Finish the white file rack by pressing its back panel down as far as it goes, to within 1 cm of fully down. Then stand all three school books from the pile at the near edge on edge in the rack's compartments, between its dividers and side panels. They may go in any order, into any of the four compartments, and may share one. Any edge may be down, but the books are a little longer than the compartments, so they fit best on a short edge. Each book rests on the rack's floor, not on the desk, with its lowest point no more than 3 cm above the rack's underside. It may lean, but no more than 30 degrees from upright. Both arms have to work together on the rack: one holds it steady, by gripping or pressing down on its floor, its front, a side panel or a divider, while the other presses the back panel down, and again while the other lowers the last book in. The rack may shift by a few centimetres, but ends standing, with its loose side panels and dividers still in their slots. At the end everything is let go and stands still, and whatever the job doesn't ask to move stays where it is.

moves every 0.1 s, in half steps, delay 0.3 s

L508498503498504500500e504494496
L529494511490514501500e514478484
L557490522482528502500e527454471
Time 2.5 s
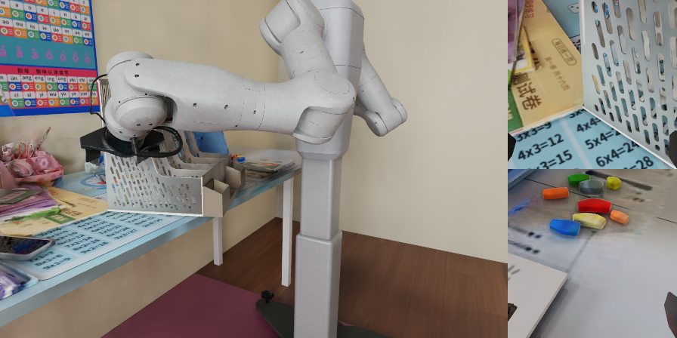C513 R540542624419558511512498599082e613524543 L428541426456556570585502553083e532510404

L584490535478542500500e534432460
L608496546475550495500e536414458
L623500555477556491500e530404458
L629502556481556488500e522404465
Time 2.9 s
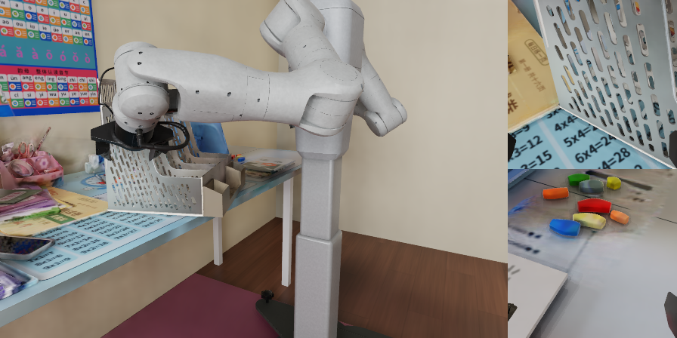C513 R540542624419558511512498599082e613524543 L435539430465561571592507539083e535504401

L622504549486552485500e513412472
L603504537492542487500e506428481
L567502523495524491500e503454490
L529502507497510494500e502480496
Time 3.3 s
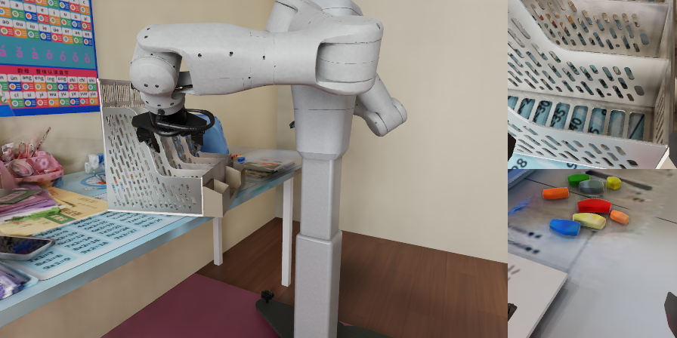C513 R540542624419558511512498599082e613524543 L459538442496571570600505501083e540487394

L506500501
hold
hold
hold
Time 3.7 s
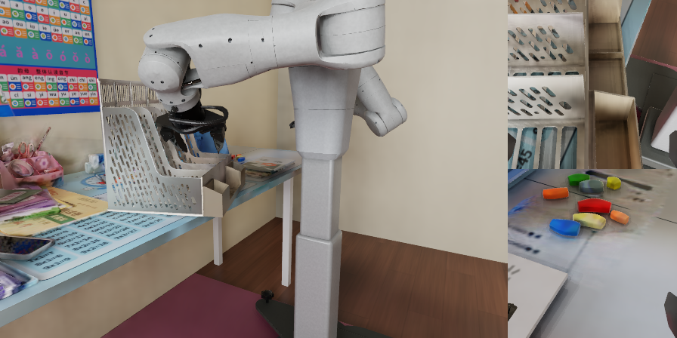C513 R540542624419558511512498599082e613524543 L470538446510573568599500485083e541479392

L499524510e498504500
L502576536500498500500e488514499
L511612559e482520500
L520592554e482518500
L513540529e492508501
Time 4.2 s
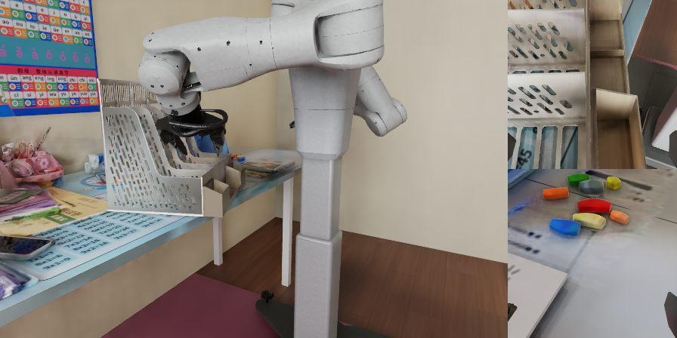C513 R540542624419558511512498599082e613524543 L470542448510573567599500486083e540479392

L503506508
hold
hold
hold
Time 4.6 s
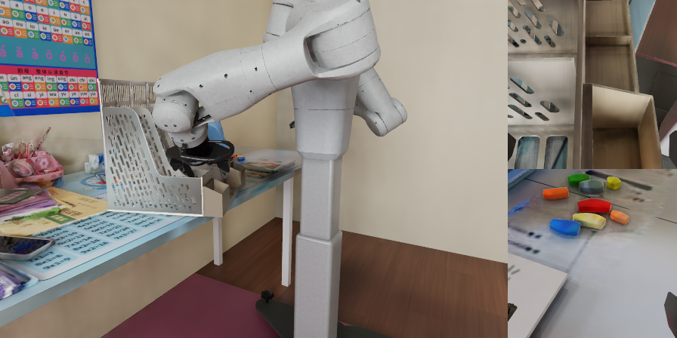C513 R540542624419558511512498599082e613524543 L473557455510573568599499486083e537482392

R500500500500500500460 L498500502500500502460
R500500500500500500460 L498500500500500502460
R500500500500500500460 L500500500500500500460
R500500500500500500460 L500500500500500500460
R500500500500500500463 L500500500500500500463
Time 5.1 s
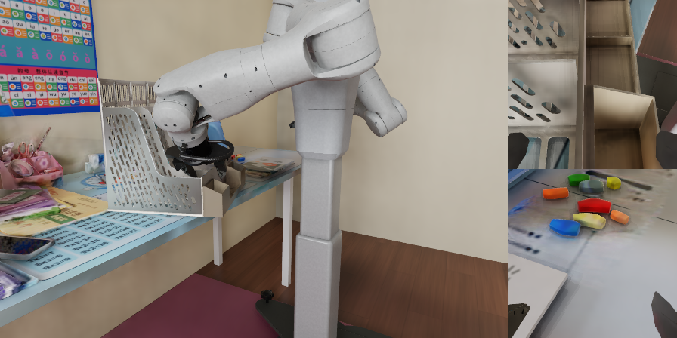C513 R540542624419558511512498599059e613524543 L472557455510573568599500485060e537482392

R500500500500500500480 L500500500500500500479
hold
hold
hold
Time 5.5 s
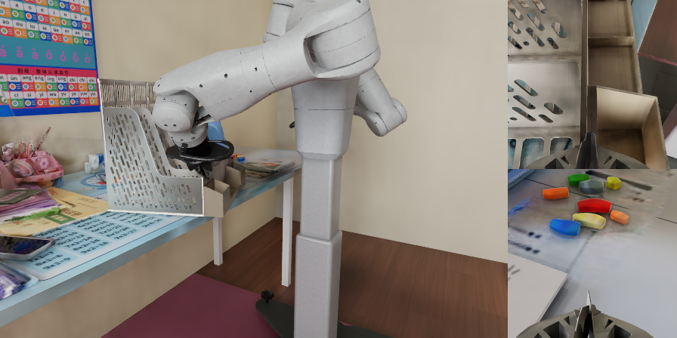C513 R540542624419558511512498599001e613524543 L472557456510573568599500485004e537482392

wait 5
R490502497e496504500
R460508486500494504500e480512500
R418510473503486508500e460526500
R378504457506480513500e440534503
R345488443510476519500e422540503
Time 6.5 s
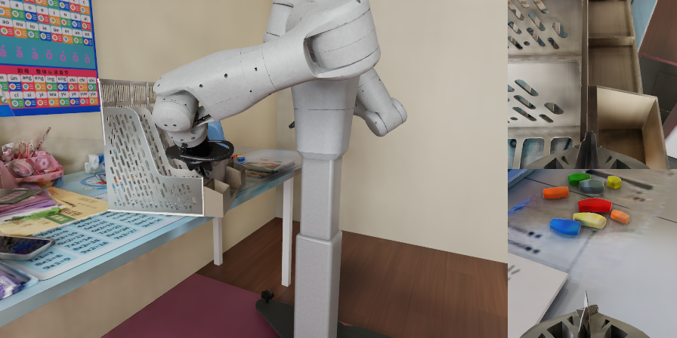C513 R538542623419558511512498599000e612525543 L472556456510573568599500485004e537482392

R319468426515470523500e406540505
R301440412519466526500e394536508
R297410398523464530500e388528511
R306380387528464531500e385520511
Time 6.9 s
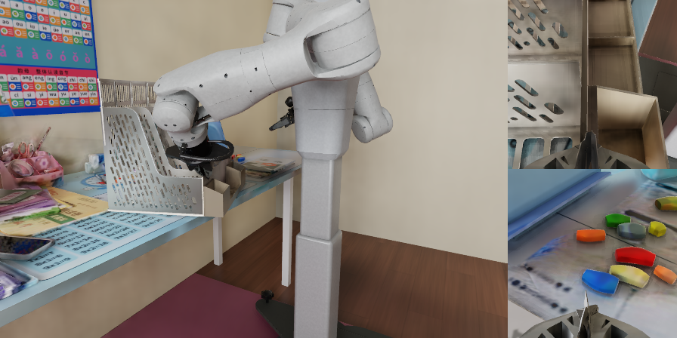C513 R512543614414550501498493600000e599532543 L472556456510573568599500485004e537482392

R326360381532466533500e386510509
R351348378532468535500e392502508
R382352382530472533500e406494507
R414366397527478529500e422490505
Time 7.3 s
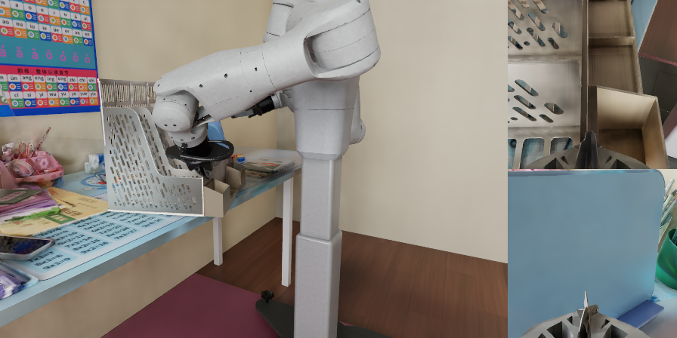C513 R473525593407534487477473593000e577537545 L472556456510573568599500485004e537482392

R444394418523484524500e442490502
R470434449514490515500e466494500
R488472479505496506500e486496500
R498492496
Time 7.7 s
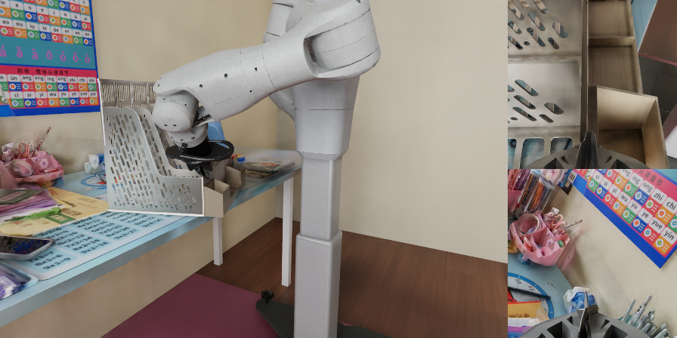C513 R451498572405519476470449581000e560536546 L472556456510573568599500485004e537482392

hold
hold
hold
R493498493e496500498
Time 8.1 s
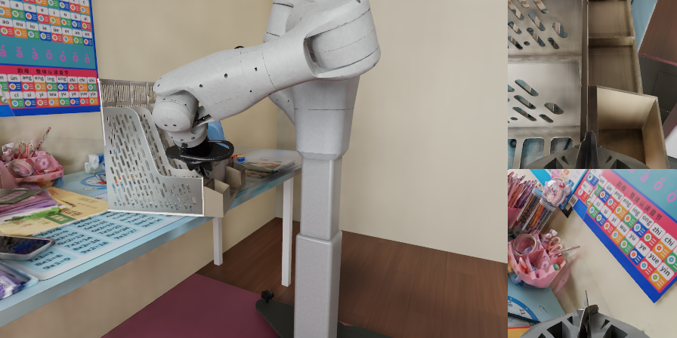C513 R449492567405516474470445577000e555535546 L472556456510573568599500485004e537482392

R477492472504494500500e482496504
R456484445508488499500e463490510
R438478416514482496500e445482516
R427474391519480494500e432474522
R423472370527478493500e422466525
R428474357536478494500e418458523
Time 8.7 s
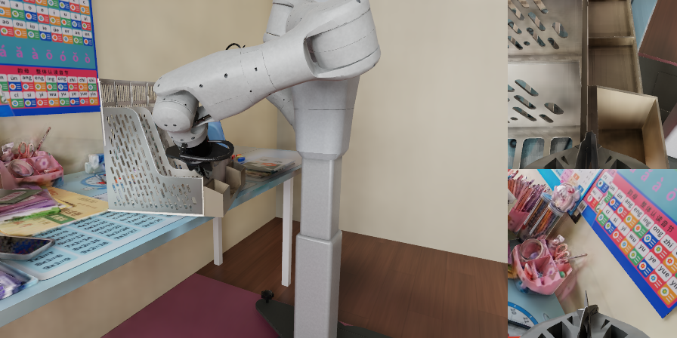C513 R442491560406518470465442573000e551534548 L472556456510573568599500485004e537482392

R435480354544480495500e418450523
R444488359550482496500e420442523
R453494372556488498500e424438521
R462502394559494501500e430436518
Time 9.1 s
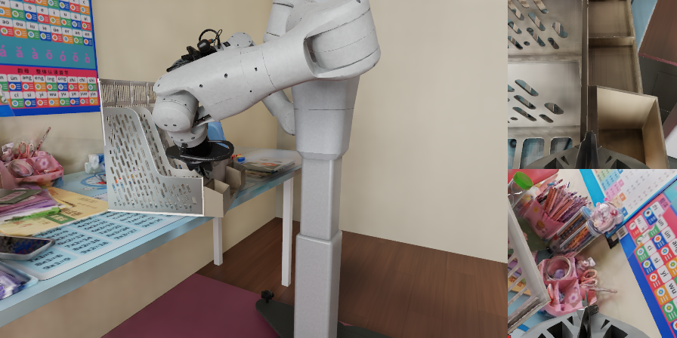C513 R427486534412530463453430554000e536526552 L472556456510573568599500485004e537482392

R468504413557496506500e441438515
R473508437553500506500e451442512
R477506458545504507500e461450508
R483504474535504506500e472462505
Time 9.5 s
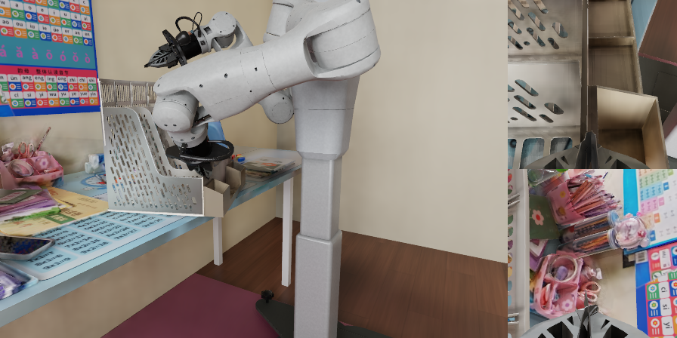C513 R418485511414544472450415520000e521515556 L472556456510573568599500485004e537482392

R490504487521502504500e484478504
R495502494508500503500e494492503
hold
hold
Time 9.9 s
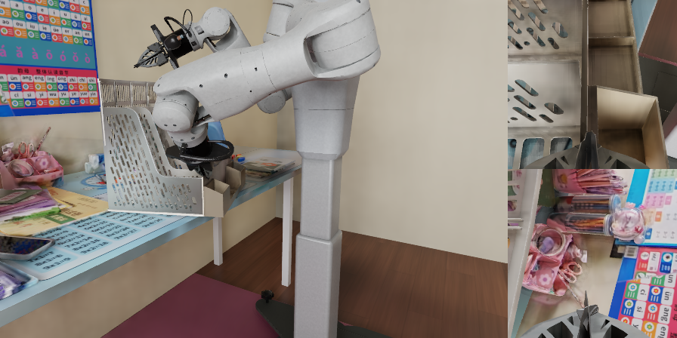C513 R414486503412546487454411496000e514506557 L472556456510573568599500485004e537482392

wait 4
R500512502
R500524502
R502532500
R502530498e506504517
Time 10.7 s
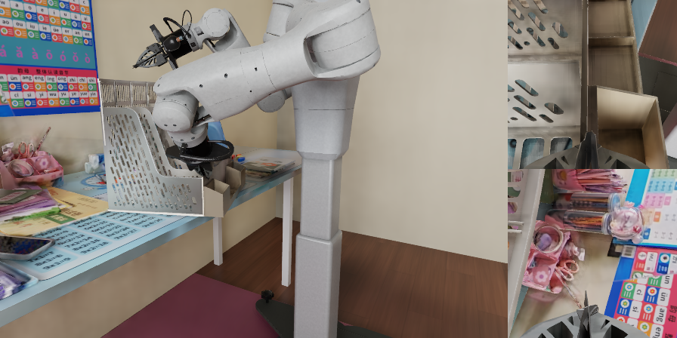C513 R413487503411545488455411494000e514505558 L472556456510573568599500485004e537482392

R502530498e506502519
R500528500
R502524498
R502528498
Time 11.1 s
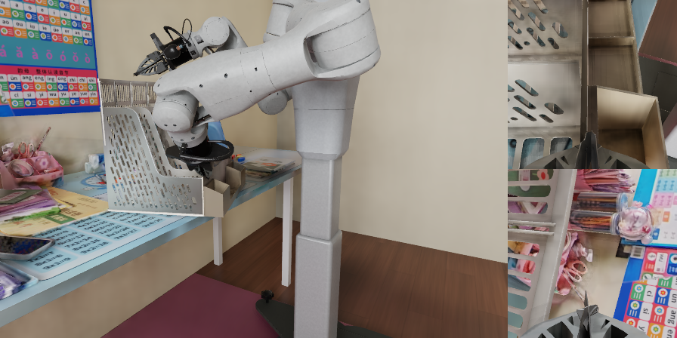C513 R413492503411545488455411494000e515507559 L472556456510573568599500485004e537482392

R502528498
R502532498
R504536500e509508509
R504540500e511510509
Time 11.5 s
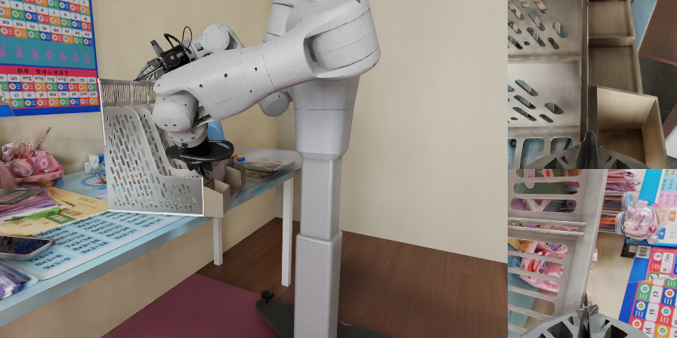C513 R413497503411544488456410494000e517509561 L472556456510573568599500485004e537482392

R504536500
R502534500
R502526500
R504526500
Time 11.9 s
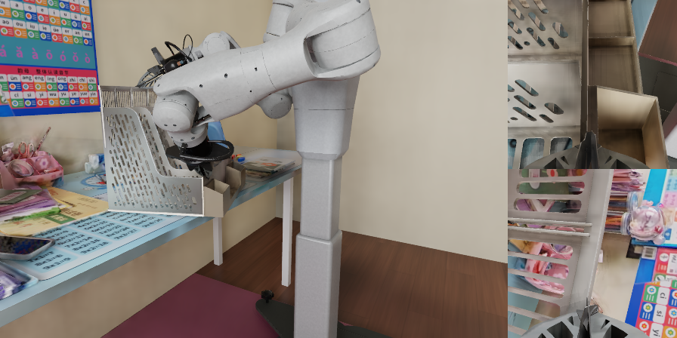C513 R413502503411543488457410494000e519511562 L472556455510573568599500485004e537482392

R504528500
R504530500
R502528500
R502526500
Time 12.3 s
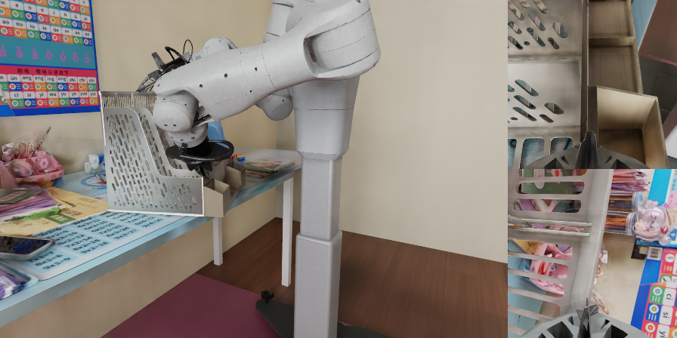C513 R413505503411543488457410494000e521512562 L472556455510573568599500485004e537482392

R502524500
R504522500
R504522500
R502522500
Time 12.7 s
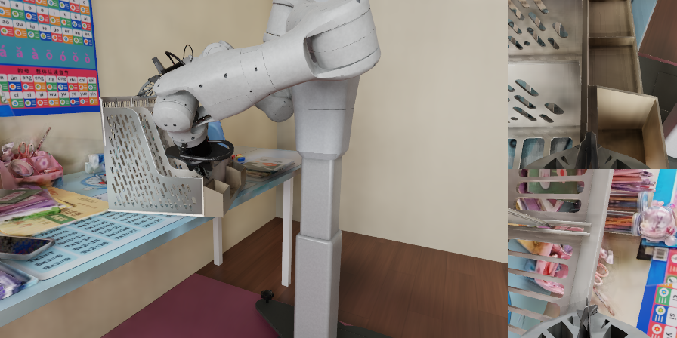C513 R413508503411543488457410494000e522514562 L472556456510573568599500485004e537482392

R502522498
R504520500
R504520500
R504520500
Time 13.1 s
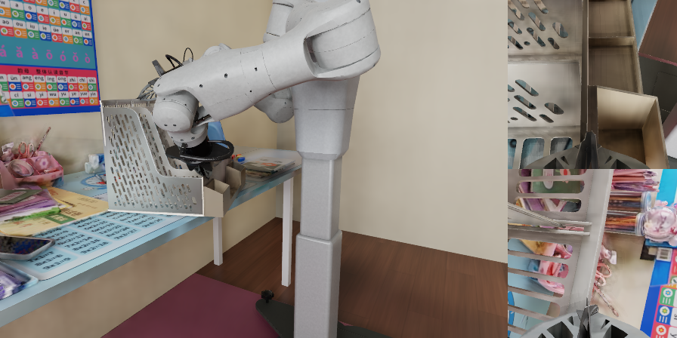C513 R413510503411544488457410494000e523515562 L472556456510573568599500485004e537482392

R504518498
R504520498
R504520498
R504520498
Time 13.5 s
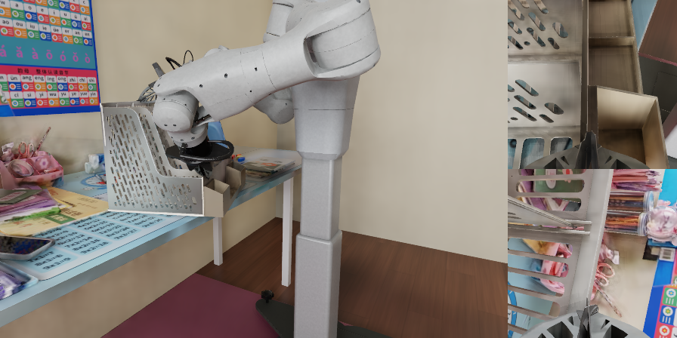C513 R413512503411543488457410494000e523515562 L472556456510573568599500485004e537482392

R504522498
R504520500
R504520500
R504518500
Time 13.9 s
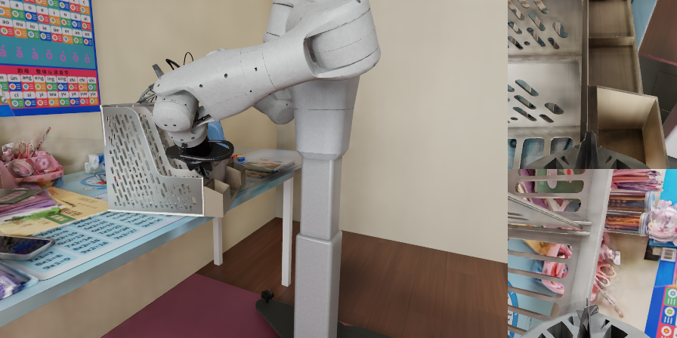C513 R413513503410543488457410494000e524516562 L472556456510573568599500485004e537482392

R504518500
R504518500
R504518500
R504518500
R504518500
R504518500
R509496507
R515474512
R516454516
R514440517
R507462509
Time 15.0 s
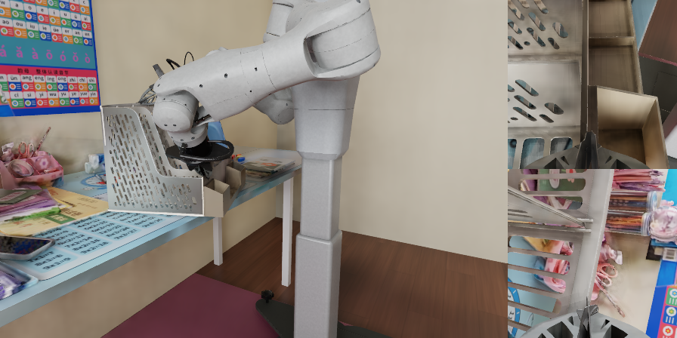C513 R414512504411545488456411494000e524515563 L472556455510573568599500485004e537482392

R502486502
hold
hold
R502500500502498500500e498496504
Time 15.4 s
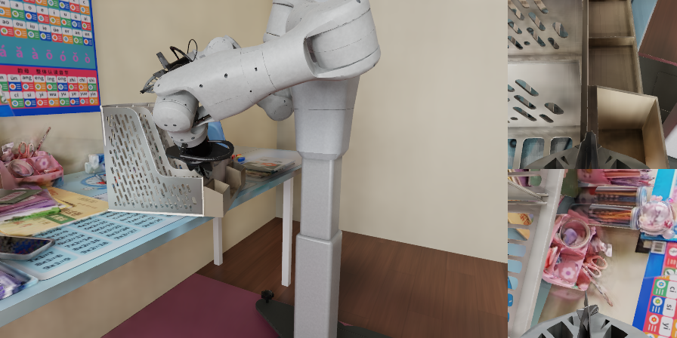C513 R416504507411545488456411494000e522513565 L472556455510573568599500485004e537482392

R504494502510494501500e496488517
R505488508521490506500e492476535
R508484513531484511500e492462553
R509484523544482511500e491448567
R512486535551480510500e492430575
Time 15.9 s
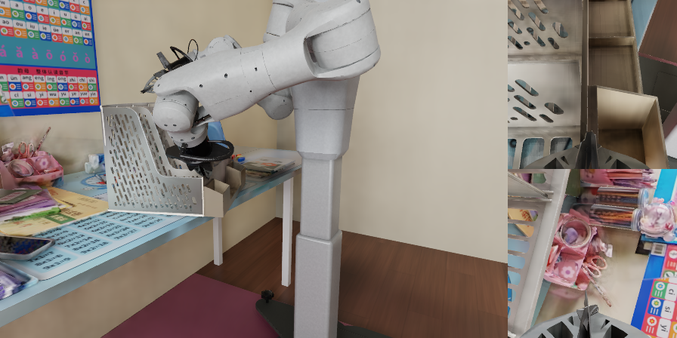C513 R416504507411545488456411488000e521511568 L472557455510573568599500485004e537482392

R516492549557478508500e499416585
R518496570563480507500e510404589
R523498594567484503500e522392588
R527502618566488497500e538382584
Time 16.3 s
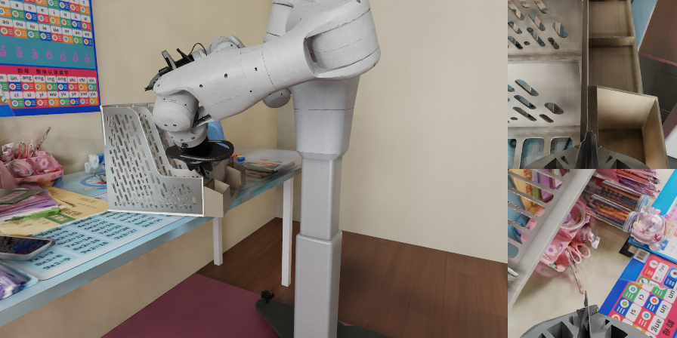C513 R418502513410543490466418455000e521499581 L472557455510573568599500485004e537482392

R534498641566492493500e553376581
R544492658563496489500e570378571
R555486669557502486500e585382559
R568480676551508484500e600392547
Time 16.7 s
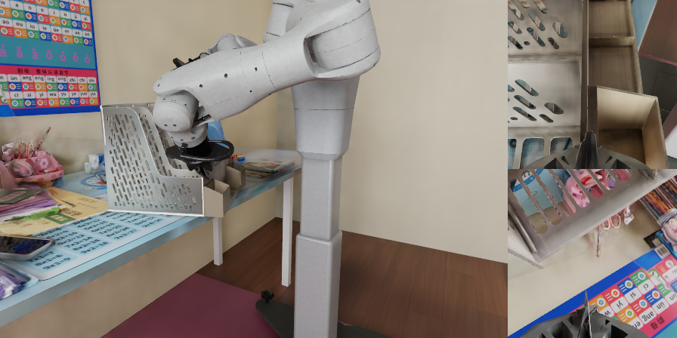C513 R424503534411546501472448419000e527478599 L472557455510573568599500485004e537482392

R580474672542512483500e609406536
R590474657532514480500e616424525
R596476638522514481500e617442517
R597478614514514484500e614460509
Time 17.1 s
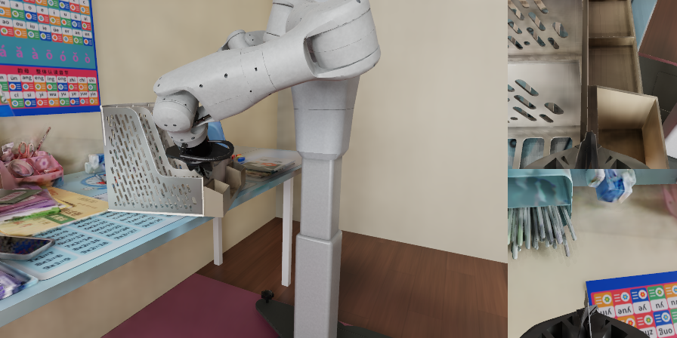C513 R436502569418552523466487407000e545455611 L472557455510573568599500485004e537482392

R595484592506512485500e607478502
R586490567503510488500e597490499
R574494546499508490500e582502497
R563498527495504492500e568508494
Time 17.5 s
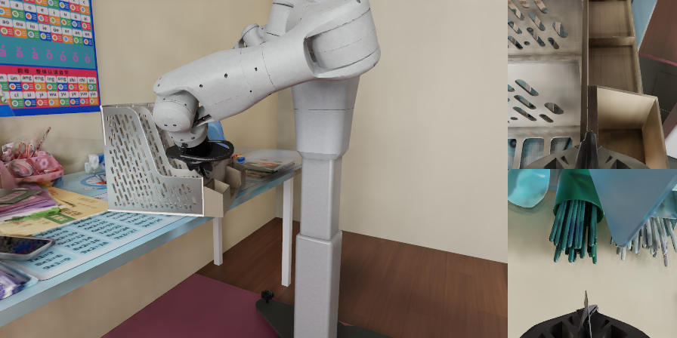C513 R456498596429559538456505410000e567445614 L472557455510573568599500485004e537482392

R548500517495504494500e556510496
R533502506496502496500e536510496
R518502502e522506498
R508500499e512504499
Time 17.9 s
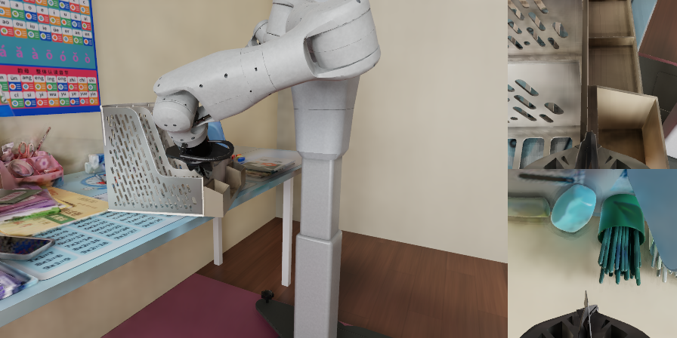C513 R471497605435564541452507412000e583445614 L472557455510573568599500485004e537482392

hold
hold
hold
hold
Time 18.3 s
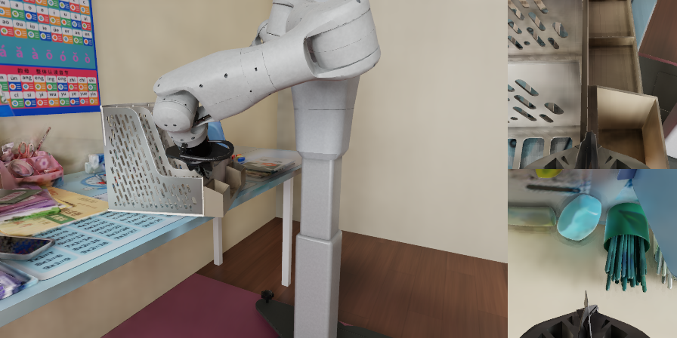C513 R474497606436565540452507413000e588446613 L472557455510573568599500485004e537482392

R503502506498502500500e504504500
R508506521494510505500e514510500
R517514544487520508500e526520499
R527524565481530512500e538532498
R537536578476538517500e546542495
R545550581472544517500e549552492
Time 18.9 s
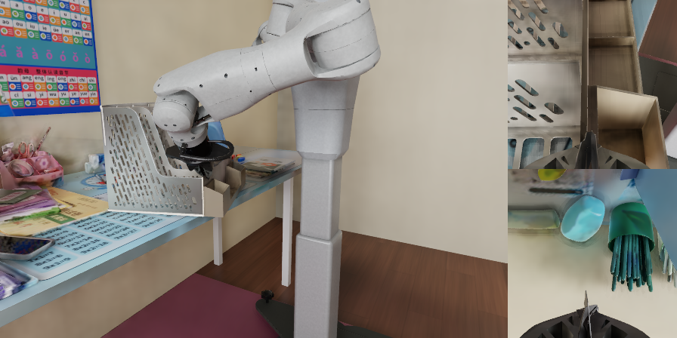C513 R475498609436565541448503415000e590448613 L472557455510573568599500485004e537482392

R551564581468550520500e547564491
R557580574464552520500e547576487
R559598558462552520500e542586481
R554614536460552521500e534590478
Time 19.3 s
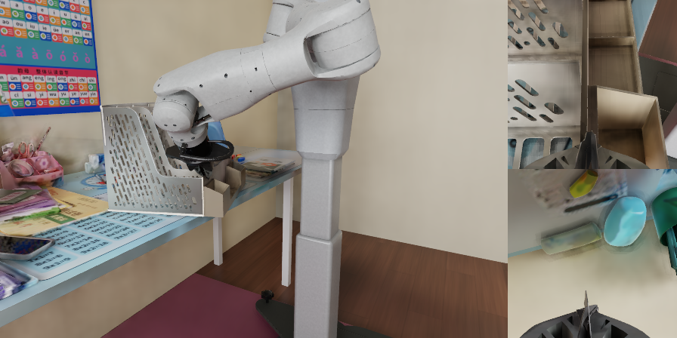C513 R483507624441566547427481435000e599457612 L472557455510573568599500485004e537482392

R543624509458550519500e523600473
R524626483456546519500e509604473
R511626458458540517500e499600470
R499622436459536515500e488596467
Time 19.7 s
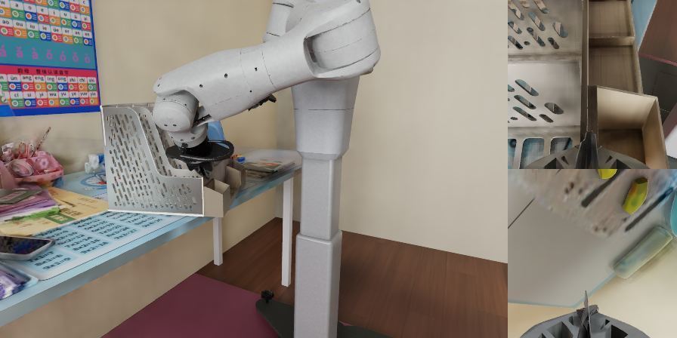C513 R494527634449571549414455475000e607475607 L472557455510573568599500485004e537482392

R487612419463530510500e478590468
R476598408467524508500e470580469
R471580405471518507500e467568472
R470564409474514505500e469556473
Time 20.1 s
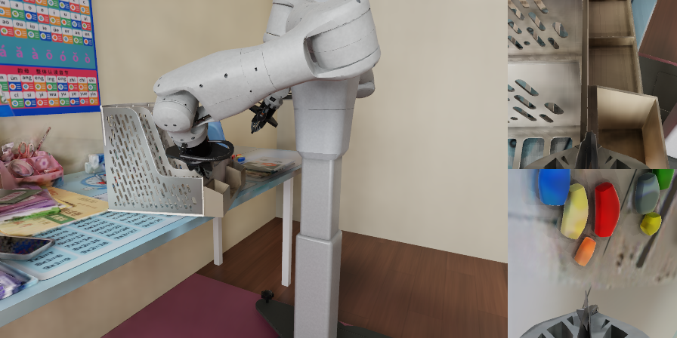C513 R496553625453579541419444516000e606495601 L472557455510573568599500485004e537482392

R473548423480510504500e471544479
R479532440486506502500e478532484
R488518465492502501500e487518491
R495506489e494506497
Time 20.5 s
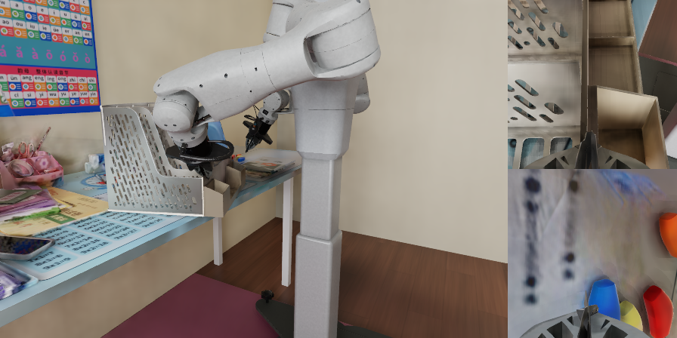C513 R491568606454584530425445538000e600509596 L472557455510573568599500485004e537482392

hold
hold
hold
hold
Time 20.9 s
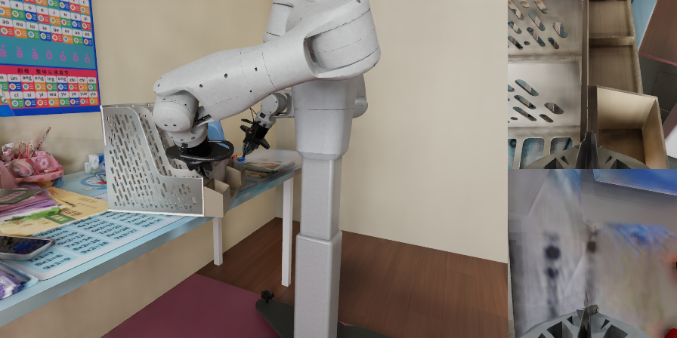C513 R489571600454585526426447542000e598512594 L472557455510573568599500485004e537482392

R500514502
R500524500
R504532498
R502532498
R502532500
R513520492
R525508487
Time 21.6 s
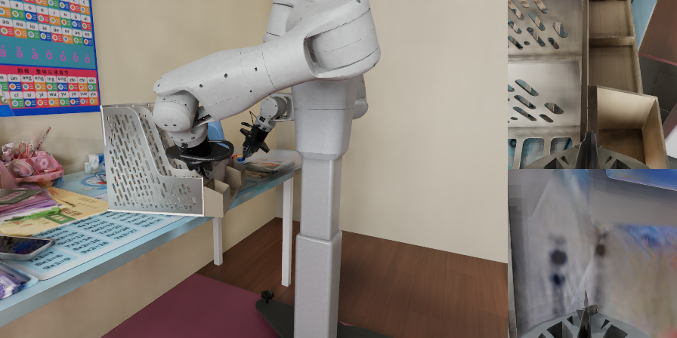C513 R488575600453584527427446542000e598514592 L472557455510573568599500485004e537482392

R523502487
R523502489
R527502487
R530502485e525496487
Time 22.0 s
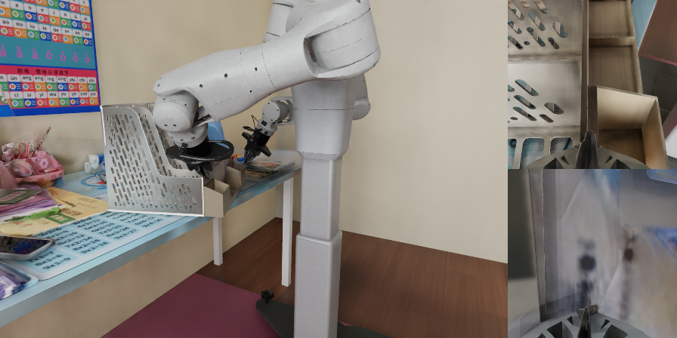C513 R490578599453584527427446542000e600514591 L472557455510573568599500485004e537482392

R530504485e526496485
R532506480
R530506483
R532506482
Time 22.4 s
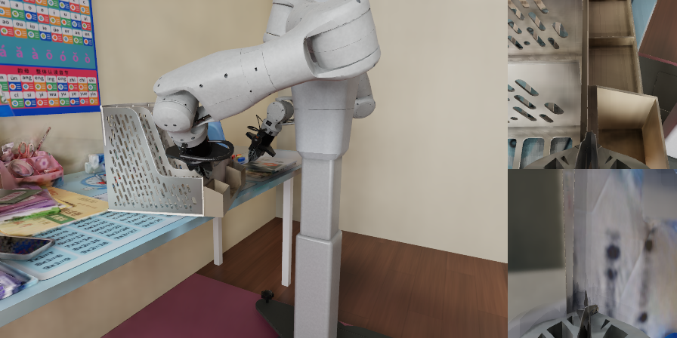C513 R495578597453584527427446542000e604512590 L472557455510573568599500485004e537482392

R534506482
R534508480
R534508480e524494485
R532508480e522496483
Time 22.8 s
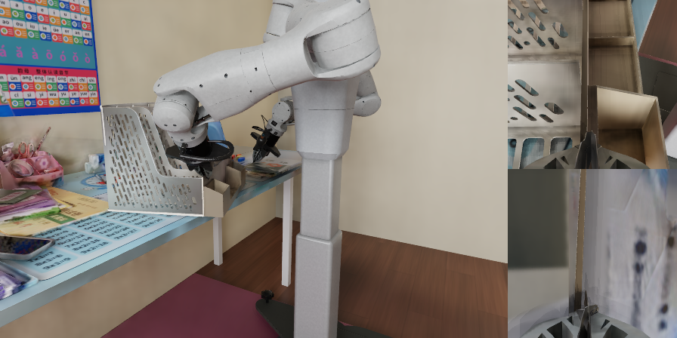C513 R500578594453584527427445542000e608510589 L472557455510573568599500485004e537482392

R530510481
R526510483
R526510485
R526510485
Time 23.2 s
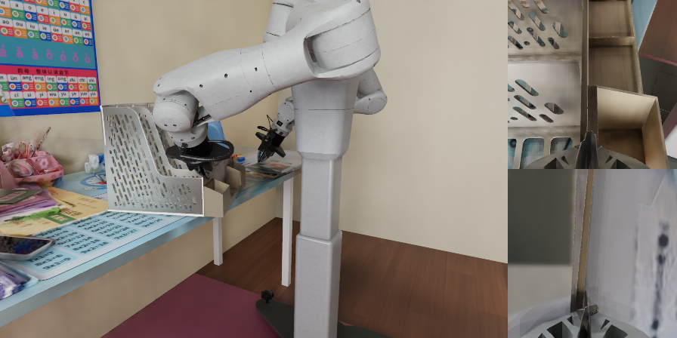C513 R504577592452583528428445542000e613508587 L472557455510573568599500485004e537482392

R524510485e514500484
R523510485e514502482
R523510485
R521510486
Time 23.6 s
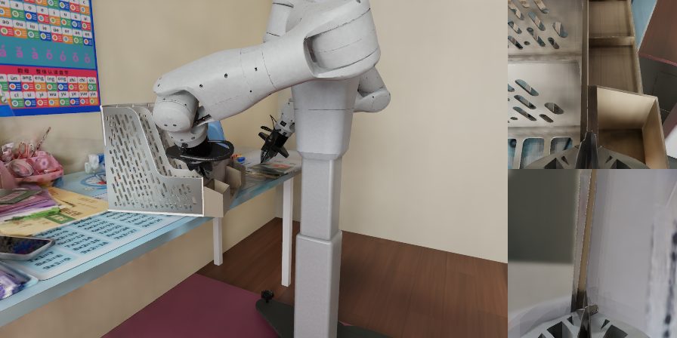C513 R507577591452583528428445541000e616506586 L472557455510573568599500485004e537482392

R521510486
R519510488
R519510488
R519510490e510502485
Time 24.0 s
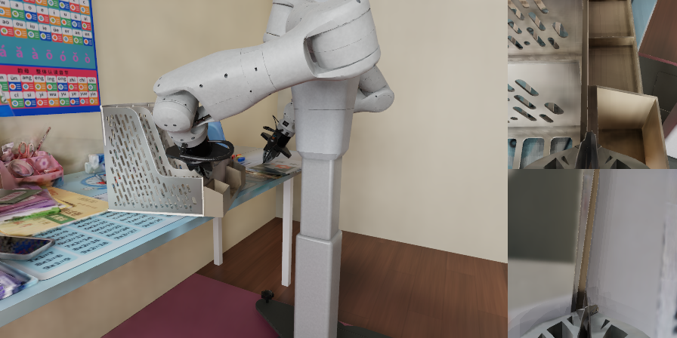C513 R509577589452583528428445542000e618506583 L472557455510573568599500485004e537482392

R519510488e510504483
R519510488498502496500
R519510488
R517510488
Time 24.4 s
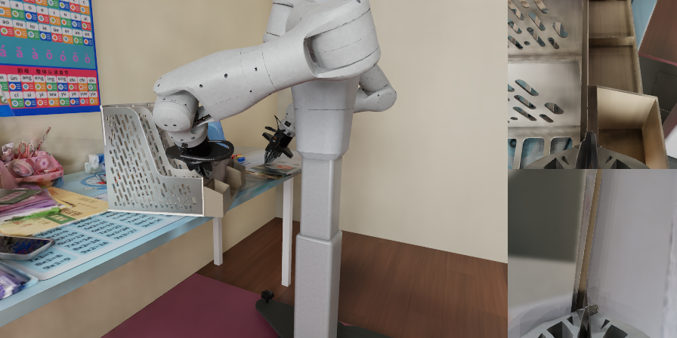C513 R511577589452583528428445541000e619505582 L472557455510573568599500485004e537482392

R517510488
R519510488
R519510488497500494500
R515510488497500494500
